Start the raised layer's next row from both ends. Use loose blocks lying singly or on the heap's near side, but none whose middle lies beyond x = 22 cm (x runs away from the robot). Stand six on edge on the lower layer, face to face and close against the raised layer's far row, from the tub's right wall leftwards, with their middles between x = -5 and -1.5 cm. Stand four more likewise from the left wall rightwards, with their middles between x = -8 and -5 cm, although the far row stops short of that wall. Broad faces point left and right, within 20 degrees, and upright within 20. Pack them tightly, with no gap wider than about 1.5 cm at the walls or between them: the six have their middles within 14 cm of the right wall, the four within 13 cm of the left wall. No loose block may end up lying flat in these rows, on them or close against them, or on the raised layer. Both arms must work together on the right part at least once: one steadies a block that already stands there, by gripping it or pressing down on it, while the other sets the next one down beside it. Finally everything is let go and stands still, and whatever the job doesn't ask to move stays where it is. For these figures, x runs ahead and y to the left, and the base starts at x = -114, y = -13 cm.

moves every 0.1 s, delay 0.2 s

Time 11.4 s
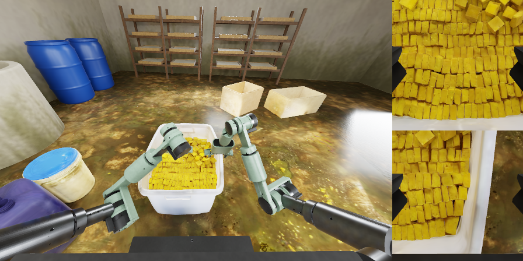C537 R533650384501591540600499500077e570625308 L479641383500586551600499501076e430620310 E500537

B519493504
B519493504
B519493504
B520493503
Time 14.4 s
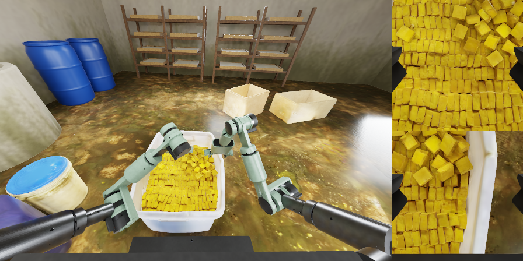C537 R536651382501591540600499500077e573626307 L482642381500586551600499501076e433621309 E500537

B519501501
B519501500
B519501501
B519500501
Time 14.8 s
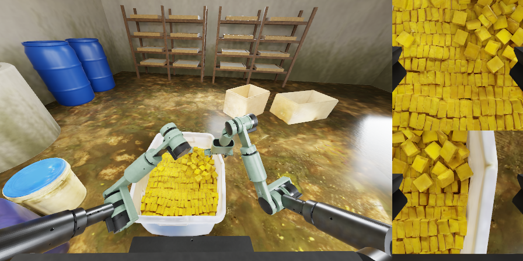C538 R531650382501591540600499499077e567626306 L477642381501586551600499500076e427621310 E500537

B520500501
B515500500
B510501500
B506501500
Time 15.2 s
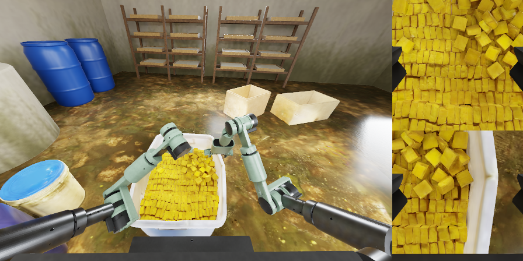C538 R533651380501591540600499500077e570626304 L479642379500586551600499500076e430621307 E500537

hold
hold
hold
hold
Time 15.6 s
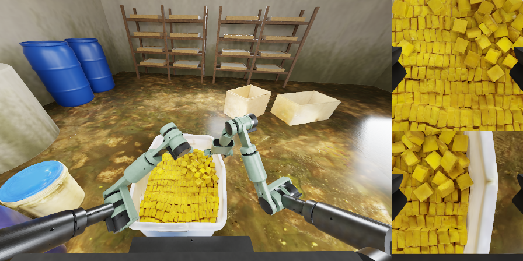C537 R533649380501591540600499500077e570625304 L479640379500586551600499501076e430620307 E500537

R500507500e500506502 L501507500e500507500
R500514500e500513502 L501514500e500514500
R500517500e498518503 L500517500e501519502
R500518500e497520503 L500518501e501521502
R500518500e498518502 L500518500e501520501
R500518500e499517501 L500518500e500519500
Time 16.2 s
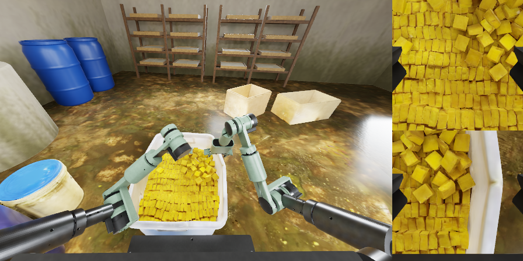C538 R536650383501591541600499500077e573625308 L482643382500586551600500500076e433621310 E500537

R500518500e499517501 L500518500e500518500
R500517500e498518503 L500517500e501519502
R500512501e498514503 L500512500e501515502
R500506500e499506502 L500506500e500507501
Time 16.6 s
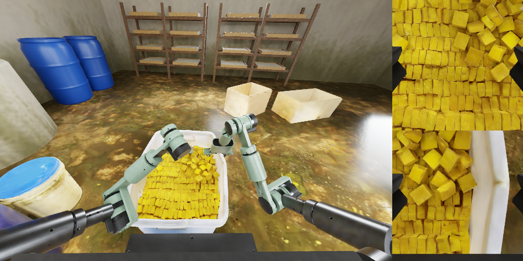C538 R536654385501591541600500500077e574629309 L482648384500586550600500500076e433625312 E500537

R500503500e499503501 L500503500e500504501
R500503500e498503501 L500503500e500504501
R500503500e498504502 L500503500e501505501
R500503500e498504503 L500503500e501505502
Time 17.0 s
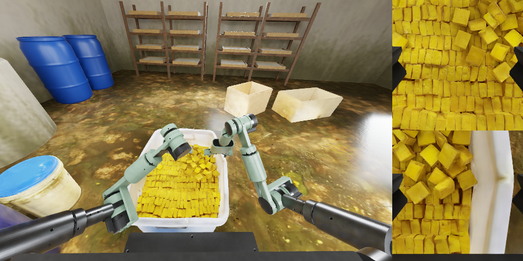C538 R536650382500591541600500500077e574626306 L482643380500586551600500501076e433622308 E500537

R500503500e498505503 L500503500e501506502
R500503500e498505504 L500503500e502506503
R500504500e499504502 L500504500e501505501
R500503500e499502501 L500502500e500503500
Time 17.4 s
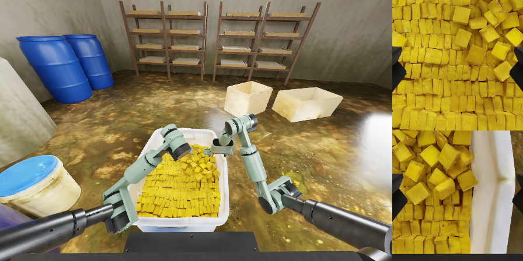C538 R531653381501591541600499500077e568628305 L477645380500586550600500500076e428623308 E500537

R500503500e499503501 L500502500e500503501
R501503500e499503502 L500503501e501504501
R500503500e498504502 L500503500e501505501
R500503500e498504503 L500503500e501505502
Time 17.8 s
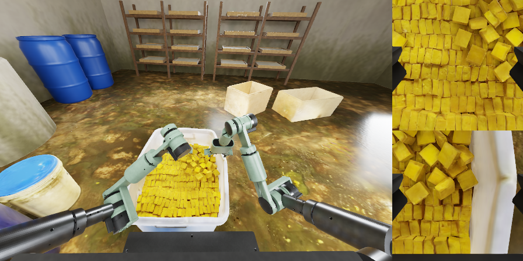C538 R531652381501591541600500500077e568628305 L477645380500586551600500500076e428623308 E500537

Re498504503 Le501505503
Re497503504 Le502504503
Re498502502 Le501503501
Re499499501 Le500501500
